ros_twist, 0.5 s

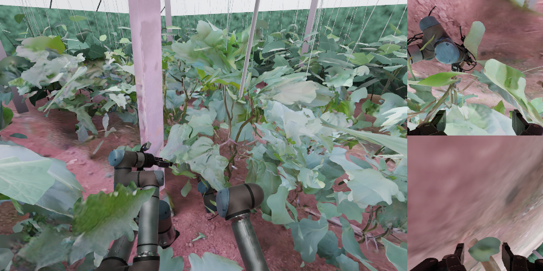R 536 278 37, 82 -2 -57, 43 69 58, 53. L 149 435 420, 86 -17 -48, 13 98 -11, 88. Camera -542 -281 1079, 74 50 -45, 56 -83 0

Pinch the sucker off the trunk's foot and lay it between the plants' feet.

right_twist: {linear: {x: 0.000, y: 0.000, z: -0.001}, angular: {x: 0.00, y: 0.00, z: 0.00}}
right_gripper: {position: 0.043}
left_twist: {linear: {x: 0.000, y: 0.000, z: 0.000}, angular: {x: 0.00, y: 0.00, z: 0.00}}
left_gripper: {position: 0.088}
